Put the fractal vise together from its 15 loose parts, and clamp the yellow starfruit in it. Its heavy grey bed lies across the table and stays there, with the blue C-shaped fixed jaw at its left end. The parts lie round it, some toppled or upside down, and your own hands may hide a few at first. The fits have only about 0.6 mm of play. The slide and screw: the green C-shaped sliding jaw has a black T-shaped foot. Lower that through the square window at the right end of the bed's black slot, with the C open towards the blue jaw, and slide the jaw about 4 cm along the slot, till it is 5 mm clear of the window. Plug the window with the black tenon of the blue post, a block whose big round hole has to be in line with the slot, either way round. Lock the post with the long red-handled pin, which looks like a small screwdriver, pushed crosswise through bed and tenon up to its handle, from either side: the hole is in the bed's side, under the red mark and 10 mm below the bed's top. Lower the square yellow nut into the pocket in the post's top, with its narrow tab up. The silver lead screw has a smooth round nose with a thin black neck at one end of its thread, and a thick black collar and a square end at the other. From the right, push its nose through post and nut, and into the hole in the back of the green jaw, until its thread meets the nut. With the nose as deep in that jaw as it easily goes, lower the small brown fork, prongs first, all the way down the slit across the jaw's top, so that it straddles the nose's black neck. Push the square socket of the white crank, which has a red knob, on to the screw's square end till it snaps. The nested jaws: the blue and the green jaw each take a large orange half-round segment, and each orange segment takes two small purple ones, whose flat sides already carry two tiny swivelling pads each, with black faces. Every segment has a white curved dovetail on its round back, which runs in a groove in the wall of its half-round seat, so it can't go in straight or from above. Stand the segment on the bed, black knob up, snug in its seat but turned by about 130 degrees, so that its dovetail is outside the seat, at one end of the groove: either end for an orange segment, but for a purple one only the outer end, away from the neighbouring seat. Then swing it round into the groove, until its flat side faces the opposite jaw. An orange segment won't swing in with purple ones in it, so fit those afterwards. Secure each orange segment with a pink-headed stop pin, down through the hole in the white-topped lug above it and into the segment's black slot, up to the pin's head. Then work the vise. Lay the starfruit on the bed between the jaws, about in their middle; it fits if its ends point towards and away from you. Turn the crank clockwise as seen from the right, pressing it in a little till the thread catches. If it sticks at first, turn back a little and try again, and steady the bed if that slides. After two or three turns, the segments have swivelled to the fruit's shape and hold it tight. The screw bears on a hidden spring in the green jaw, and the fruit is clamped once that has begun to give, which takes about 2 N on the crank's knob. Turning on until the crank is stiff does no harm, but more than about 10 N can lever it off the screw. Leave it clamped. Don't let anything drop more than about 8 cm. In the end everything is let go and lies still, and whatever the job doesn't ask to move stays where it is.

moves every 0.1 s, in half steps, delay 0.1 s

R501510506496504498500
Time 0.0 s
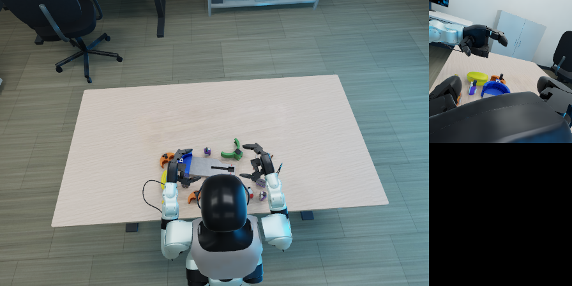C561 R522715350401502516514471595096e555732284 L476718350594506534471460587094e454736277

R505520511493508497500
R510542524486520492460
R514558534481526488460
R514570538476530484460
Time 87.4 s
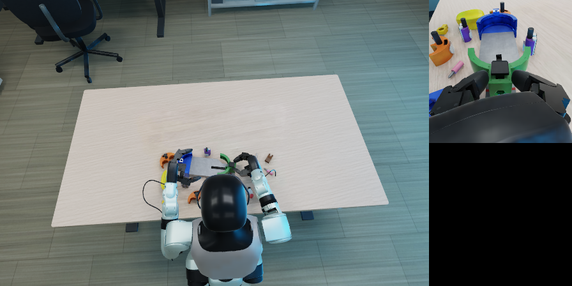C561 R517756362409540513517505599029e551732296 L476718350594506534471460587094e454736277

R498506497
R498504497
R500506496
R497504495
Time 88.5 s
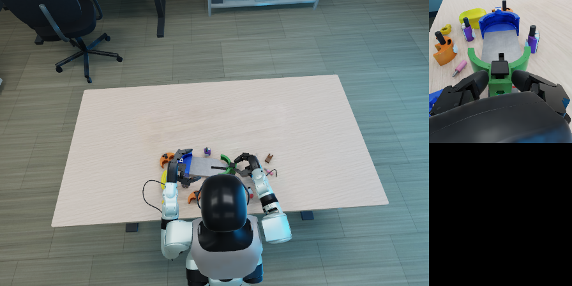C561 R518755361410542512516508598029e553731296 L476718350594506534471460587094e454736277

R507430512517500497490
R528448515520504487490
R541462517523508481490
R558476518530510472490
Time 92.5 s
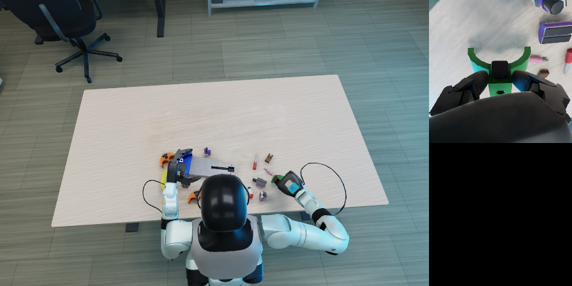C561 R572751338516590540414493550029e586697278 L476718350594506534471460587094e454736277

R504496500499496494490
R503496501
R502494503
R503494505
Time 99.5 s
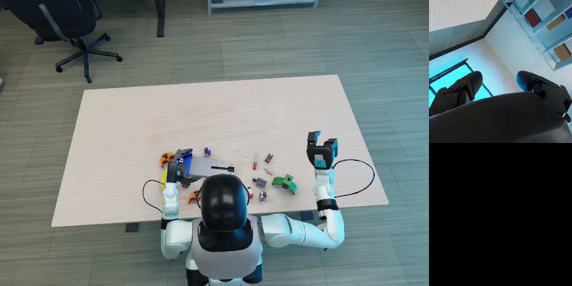C561 R596694363544522587439437547043e586702282 L476718350594506534471460587094e454736277

R551424483541522510500
R553436472541524512500
R553446465539526514500
R555454459537526515500
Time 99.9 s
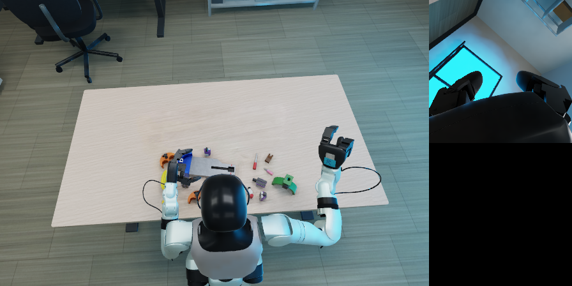C561 R605682360554505584450422537043e585704284 L476718350594506534471460587094e454736277

R553454456537524515500
R551460457536524513500
R549462458534522514500
R548468456534524514500
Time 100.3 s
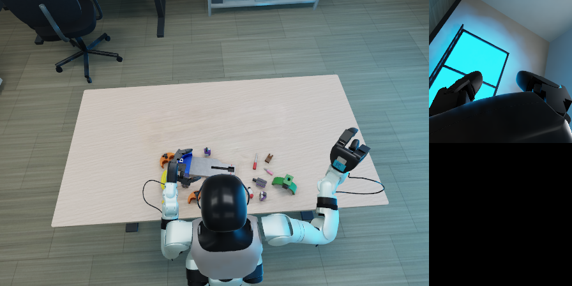C561 R614675353566493575462411525043e583707286 L476718350594506534471460587094e454736277

R549476453534524517500
R532486468521516511500
R526496470518514510500
R523502472518514510500
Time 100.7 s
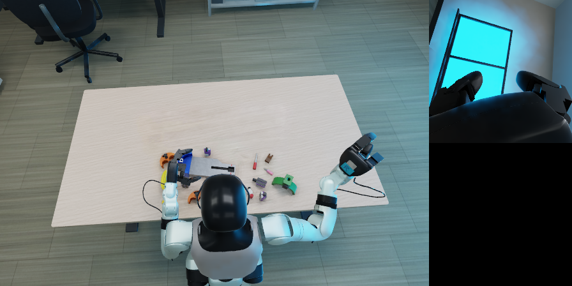C561 R621672346576488564474404513043e582709289 L476718350594506534471460587094e454736277

R523506469519516512500
R515504482511510507500
R510502486508508505500
R509502488508506505500
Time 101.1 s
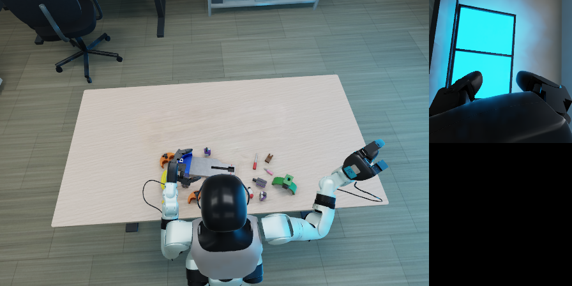C561 R625673341582488556482402505043e581711290 L476718350594506534471460587094e454736277

R509502488508506505500
R507502489508506505500
R505502490507506503500
R505504490507506503500
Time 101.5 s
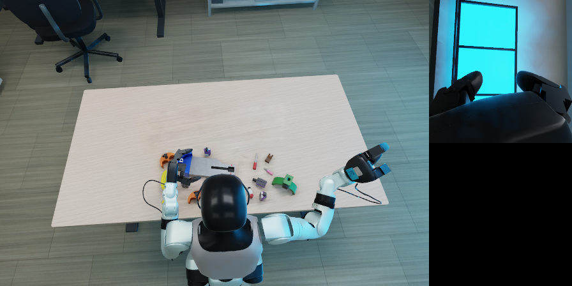C561 R628673338585489552486401501043e580712291 L476718350594506534471460587094e454736277

R506502491507504503500
R503500493506502501500
hold
R495500503
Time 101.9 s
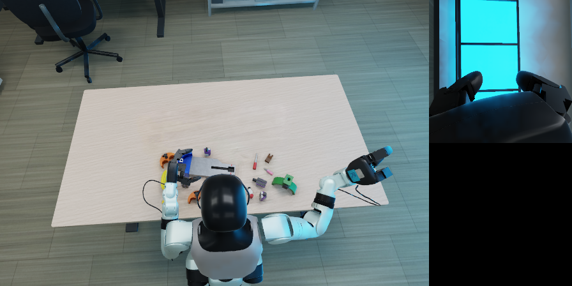C561 R629674336586489549489401497043e580712291 L476718350594506534471460587094e454736277

R494498506
R494498506
R494500506
R493500504
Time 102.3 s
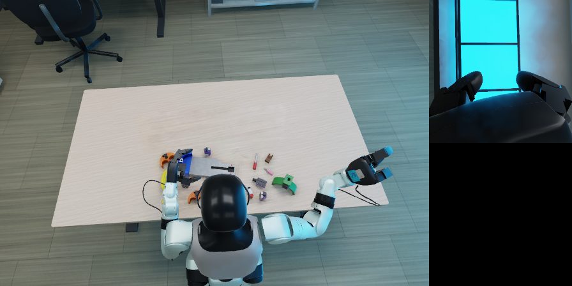C561 R629674336586489549489401496043e580713291 L476718350594506534471460587094e454736277

R495498503
R497498502
hold
hold
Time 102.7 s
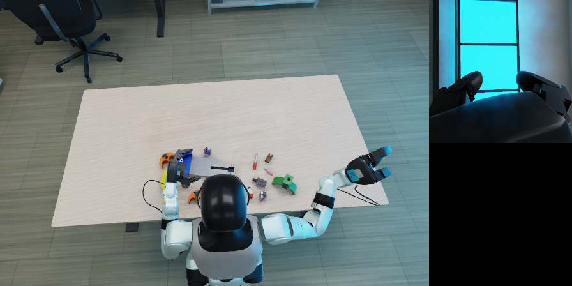C561 R629674337586489549489401497043e580713292 L476718350594506534471460587094e454736277

R515504482510510508500
R530510465522518517500
R539528452528524527500
R539542452529524532500
R530556458525522534500
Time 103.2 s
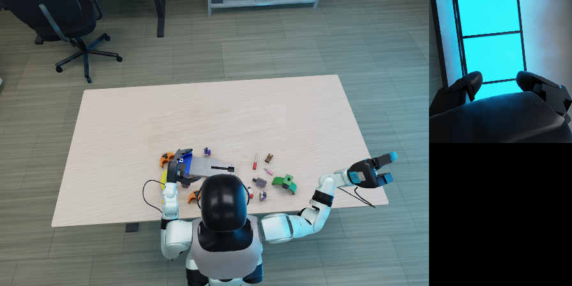C561 R632676332591491540497401486043e578714295 L476718350594506534471460587094e454736277

R525558464523520533500
R521564466521520534500
R522566467524520535500
R517572471522520536500
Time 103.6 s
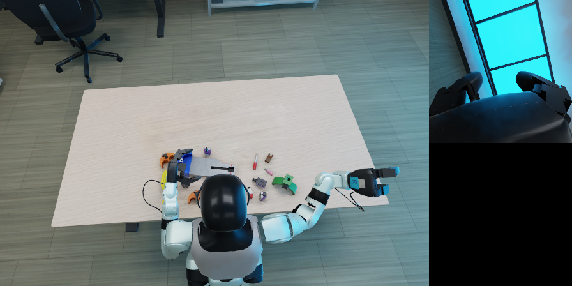C561 R636686325596505528513405471043e575717298 L476718350594506534471460587094e454736277

R515574474520520537500
R502580485517518539500
R492584495516516542500
R489560502511508529500
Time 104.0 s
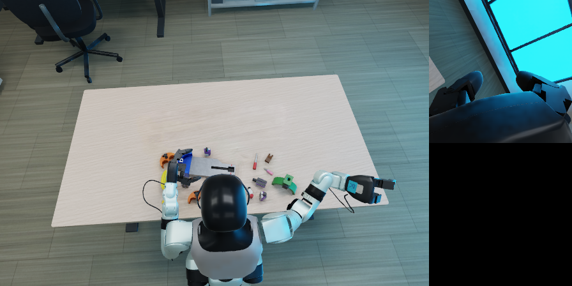C561 R637699321596523517529415457043e571718303 L476718350594506534471460587094e454736277

R488556503509508525500
R484566505511508529500
R486558508510506527500
R482558509508506528500
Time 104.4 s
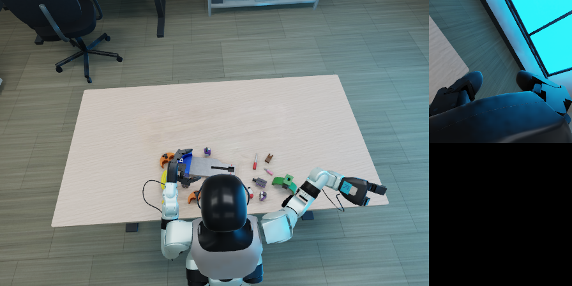C561 R635710321591538513540424448043e567719307 L476718350594506534471460587094e454736277

R475564513507506531500
R463574523509504537500
R457572526509504537500
R462556526506502529500
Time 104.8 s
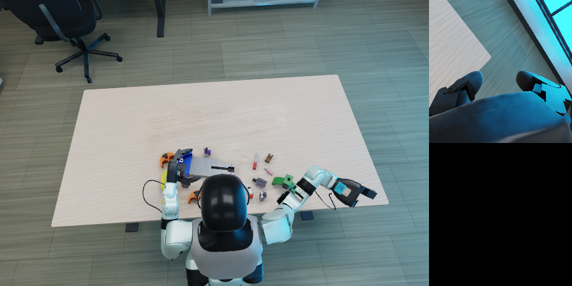C561 R630721322583555511550436442043e563720310 L476718350594506534471460587094e454736277

R460554527503500528500
R455556530503498531500
R456550532503498528500
R450548533503498528500
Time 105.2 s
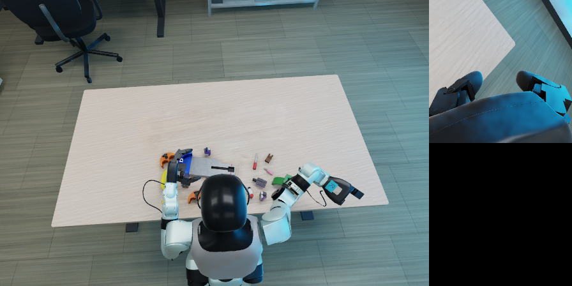C561 R623731326572569512560448439044e558719314 L476718350594506534471460587094e454736277

R445548536502496529500
R445544536503494528500
R443538537501494528500e465486527
R438536541502492529500e461482529
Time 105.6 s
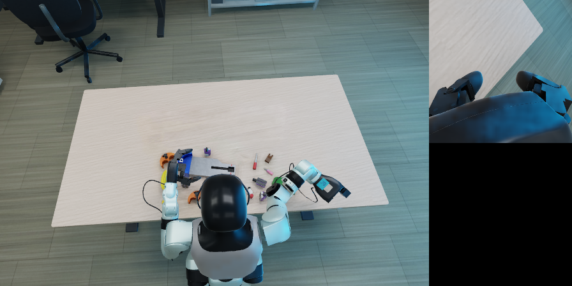C561 R614739330558580513568461437044e554718318 L476718350594506534471460587094e454736277

R439532538498492527500
R438522533497492525500
R430520539498490527500
R432514538499490524500
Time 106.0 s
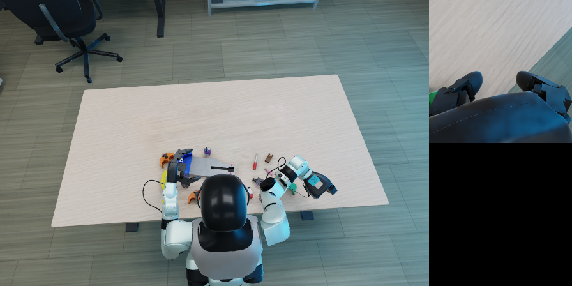C561 R602745336542590515575475439044e548716322 L476718350594506534471460587094e454736277

R430508539499488524500
R426502541497486525500
R432498538498486523500
R440502532497486518500
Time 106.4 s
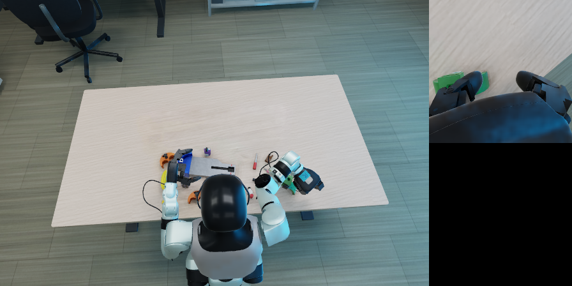C561 R590748341525595516581488442044e543713324 L476718350594506534471460587094e454736277

R449502527497488514500
R453504527498488513500
R461500524499488510500
R469498522499488506500
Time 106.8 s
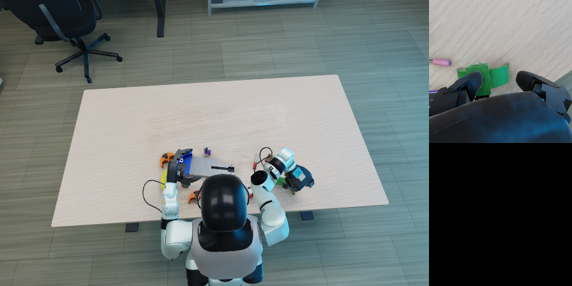C561 R581750343514598515584496446044e539710326 L476718350594506534471460587094e454736277

R475496520500490504500
R479498520501490502500
R481498519503492501500e484482508
R482500520503490501500e482480509
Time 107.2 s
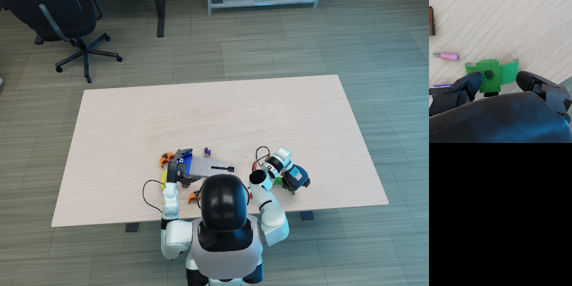C561 R578751344509599514585500447044e537709327 L476718350594506534471460587094e454736277

R485500518500490500500
R488500515499492498500
R490494518502492499500
R494490518502492496500
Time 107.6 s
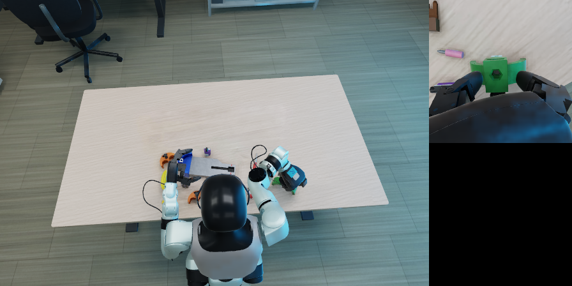C561 R575753345506599513586501449044e535707328 L476718350594506534471460587094e454736277

R497488518504492495500
R499488517504494495500
R499488517504494495500
R498486515504494495500
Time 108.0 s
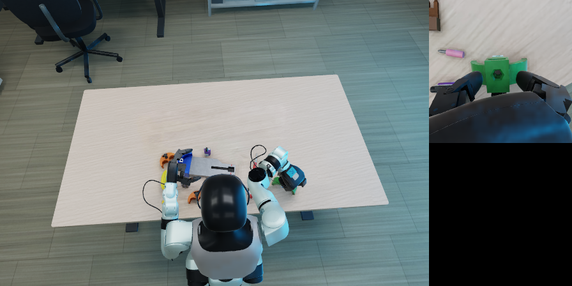C561 R575753345506599514586501449044e535707328 L476718350594506534471460587094e454736277

R498488513503494498500
R499492510
R500496504
hold
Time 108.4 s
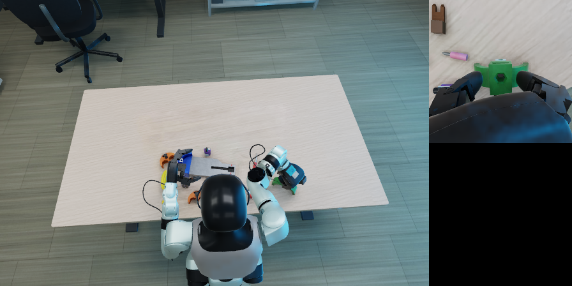C561 R575752347507599516587501451044e535706328 L476718350594506534471460587094e454736277

hold
hold
hold
R501506502
R502510503
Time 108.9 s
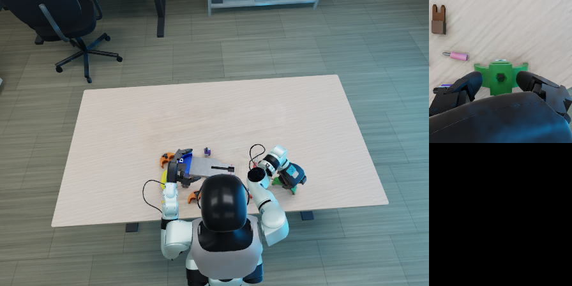C561 R575752347507599515587501452044e535706328 L476718350594506534471460587094e454736277

R501520506499500498500
R498524508
R498524508
R497520507
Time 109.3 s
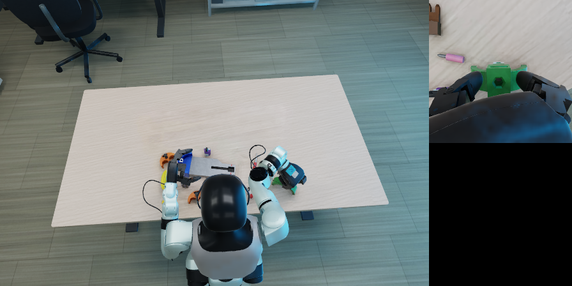C561 R576754348509599514588499452044e536706328 L476718350594506534471460587094e454736277

R498520504
R497522502
R497520499e509494504
R497516499e507494503
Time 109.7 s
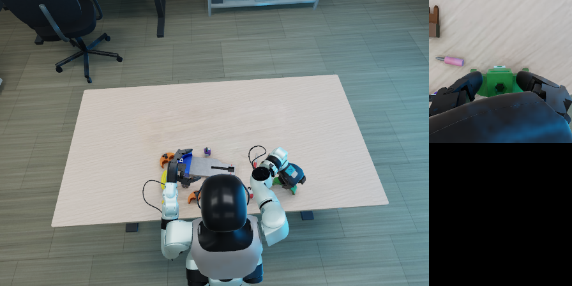C561 R576756349509598515588499452044e538706328 L476718350594506534471460587094e454736277

R498512497
R499508498498500501460
R499506498498500501460
R499504498498500501465
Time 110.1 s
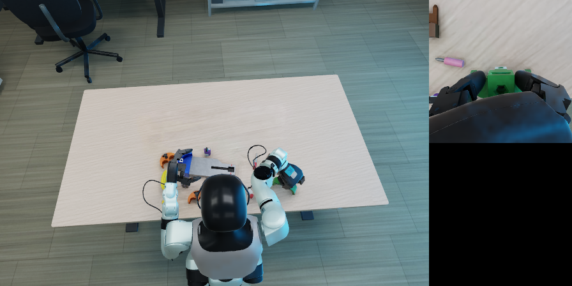C561 R576758349509599515588500452034e538705329 L476718350594506534471460587094e454736277

R498504497499502503474
R498504497499502503473
R498504497499502503473
R497504499
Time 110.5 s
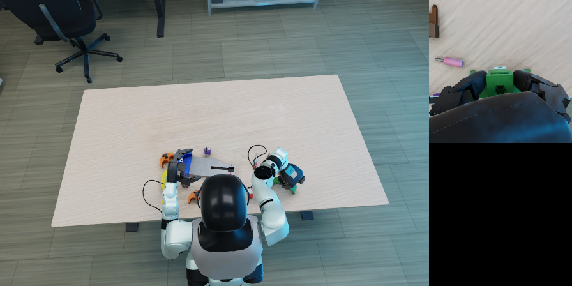C561 R576758349509599515588500452031e539705329 L476718350594506534471460587094e454736277

R497504499
R497504499
R497504499
hold
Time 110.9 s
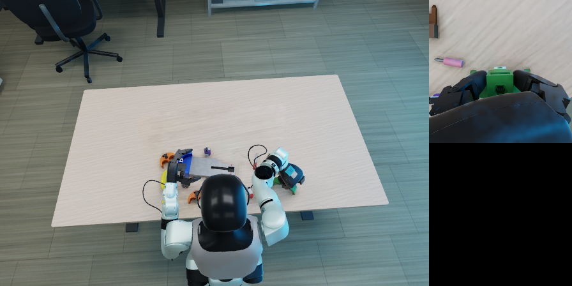C561 R576758349509599514587500451031e539705329 L476718350594506534471460587094e454736277

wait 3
R501496497
R503488498502500499490
R529476494506504491490
R554466488511508484490
R579466484513510475490
R587472484515512472490
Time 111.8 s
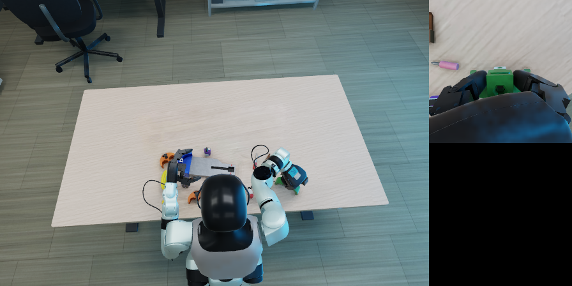C561 R580755347512598518586499448031e539706328 L476718350594506534471460587094e454736277

R583478486516510473490
R583476489517506471490
R586476487516504469490
R581474487514504470490
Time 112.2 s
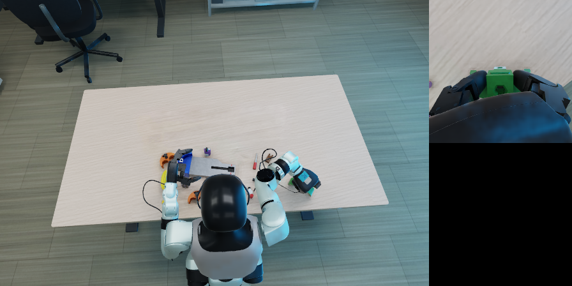C561 R594754344526593526582493443031e543709327 L476718350594506534471460587094e454736277

R581470490516500469490
R579466491518498468490
R567468494514498473490
R572454495515494467490
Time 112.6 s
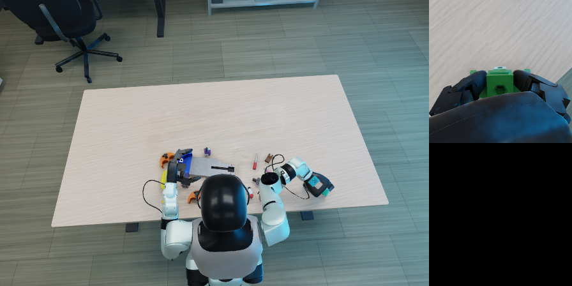C561 R607751341540585533579485441031e547712324 L476718350594506534471460587094e454736277

R580446493515490463490
R587430493515486456490
R584418500517482455490
R571412505512476455490
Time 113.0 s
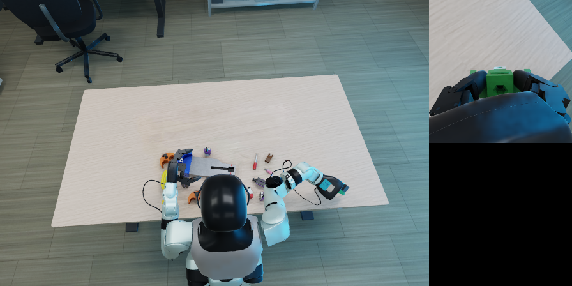C561 R620744340553574542579474444031e552715321 L476718350594506534471460587094e454736277

R562410509510474456490
R549410514506472456490
R544408518504470457490
R530412522501468460490
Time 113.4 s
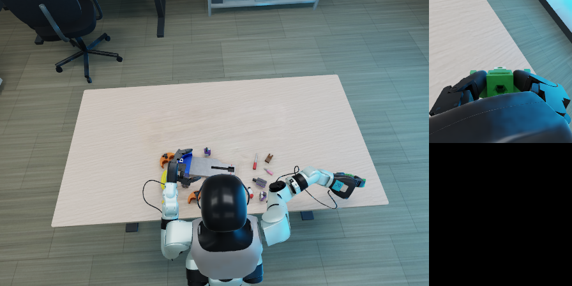C561 R630733341561558554579460454031e556717318 L476718350594506534471460587094e454736277

R522414524499466461490
R511418529496464463490
R506420529494464464490
R495428534492464465490
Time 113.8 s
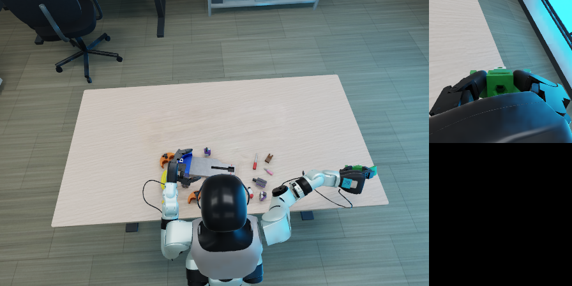C561 R634722345558548566578445472031e559719314 L476718350594506534471460587094e454736277

R488436533489462467490e523510472
R480444536488462470490e522510470
R474446537488460472490
R468456539488462477490
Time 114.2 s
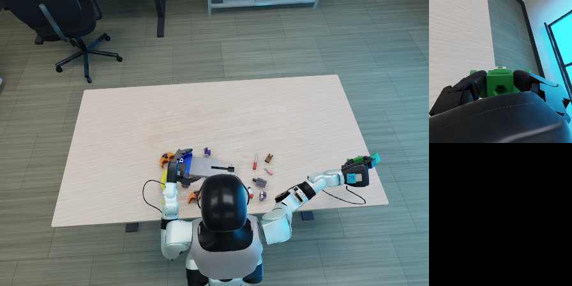C561 R632715351549546574573431494031e562721309 L476718350594506534471460587094e454736277

R467460534488464477490
R462470530486464478490
R459478528485462479490
R454484528481462481490
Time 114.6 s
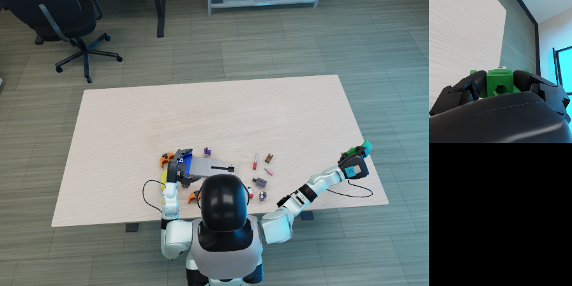C561 R626713357536549579564425517031e564722306 L476718350594506534471460587094e454736277

R454486528481464481490
R451492523481464484490
R451500519481464484490
R450508514479464485490
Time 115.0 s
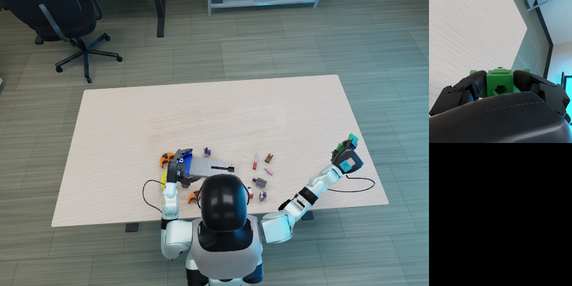C561 R617715362522559578552425542031e565723303 L476718350594506534471460587094e454736277

R449510513478466488490
R447514509477466489490
R447518505477466489490
R447524498478466490490
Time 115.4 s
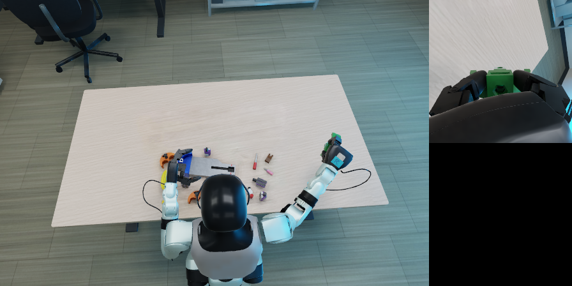C561 R607720365508571570536432564031e566725299 L476718350594506534471460587094e454736277

R448526492476468491490
R447530490475468494490
R448532488475468494490
R451536481474468495490e513498471
